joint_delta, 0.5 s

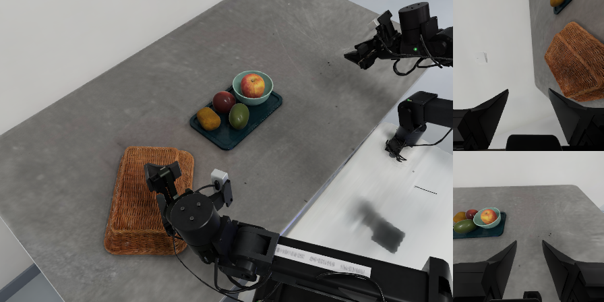R joints -15 27 30 -36 -12 -5, 231 -337 174, 81 -5 -58, -6 -100 -1, 48. L joints 20 38 28 -6 30 100, 294 323 237, 95 -14 -28, -27 9 -96, 77. Camera -29 486 814, 38 -44 -81, -75 -66 0

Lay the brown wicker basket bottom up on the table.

R404508510489411428500 L496499498486494498501
